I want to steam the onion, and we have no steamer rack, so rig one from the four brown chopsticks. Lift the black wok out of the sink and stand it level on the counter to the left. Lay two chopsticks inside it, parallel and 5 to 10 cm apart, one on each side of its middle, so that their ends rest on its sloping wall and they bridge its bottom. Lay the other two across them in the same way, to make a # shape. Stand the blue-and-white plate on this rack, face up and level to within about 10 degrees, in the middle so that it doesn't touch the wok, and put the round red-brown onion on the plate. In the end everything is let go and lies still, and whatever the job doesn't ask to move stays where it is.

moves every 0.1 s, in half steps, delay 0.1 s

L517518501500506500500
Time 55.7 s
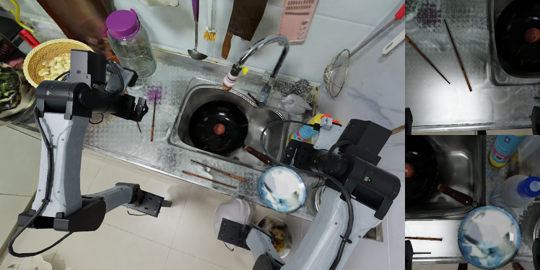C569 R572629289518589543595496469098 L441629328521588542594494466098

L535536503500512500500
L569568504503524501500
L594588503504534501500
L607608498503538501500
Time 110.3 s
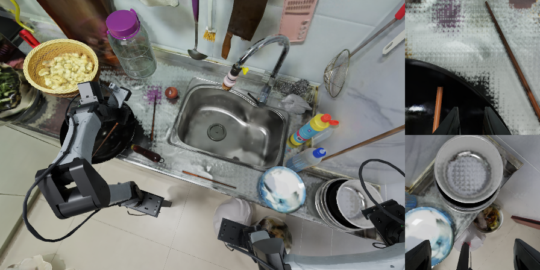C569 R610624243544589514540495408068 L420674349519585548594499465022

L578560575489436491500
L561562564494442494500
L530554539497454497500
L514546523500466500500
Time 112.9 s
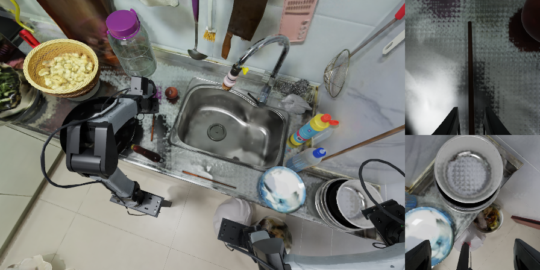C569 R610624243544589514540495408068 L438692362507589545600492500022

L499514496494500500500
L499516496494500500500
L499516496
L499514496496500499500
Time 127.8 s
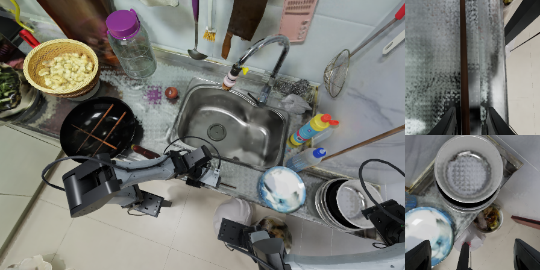C569 R610624243544589514540495408068 L505700280545587479468494406026

L499512504
L500500500500500500500
L500500500
hold
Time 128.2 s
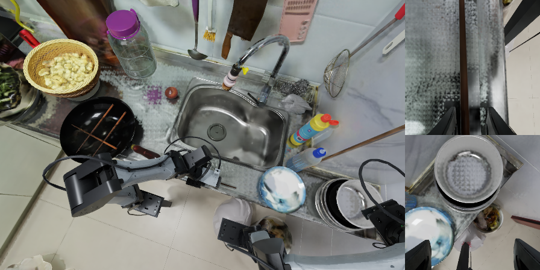C569 R610624243544589514540495408068 L505700280545587478467493406026

hold
L497500503500498500474
L497500503500498500474
L498502501501500502492
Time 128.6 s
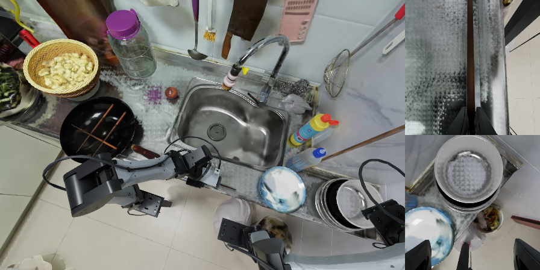C569 R610624243544589514540495408068 L505700280545586478467494406007

L498500501501500502495
L499500503500500500495
L499500503500498500495
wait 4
L506478504504500492495
L511454507509500484495
L518426515513498477495
L523408526516496472495
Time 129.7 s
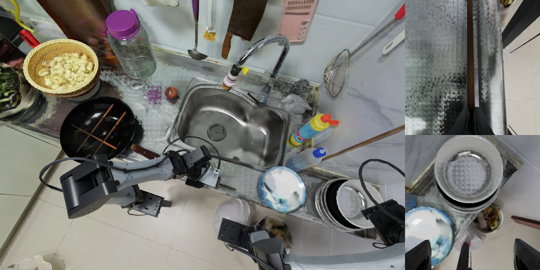C569 R610624243544589514540495408068 L505698280548585480467496406006

L510418568510476480495
L501426611506456487495
L491428651503434491495
L485424669503422491495
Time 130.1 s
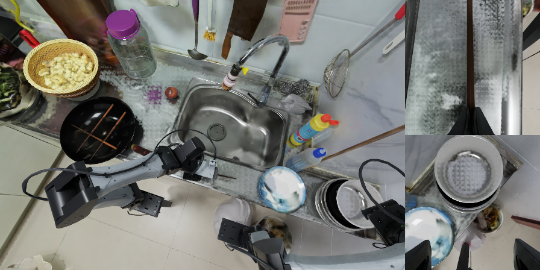C569 R610624243544589514540495408068 L503689289554583489480500402006

L466432671504414492495
L456438666502412493495
L440448657500410494495
L430450652498408494495
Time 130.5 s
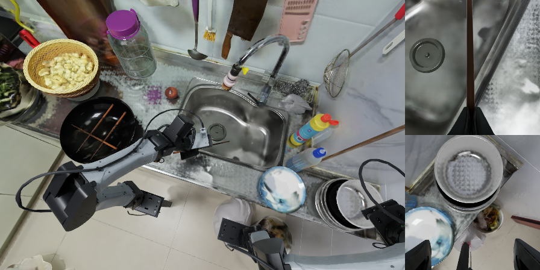C569 R610624243544589514540495408068 L495682314555582513523499403006

L419452643498406494495
L411452637500406494495
L401454626502406493495
L394454618504404494495
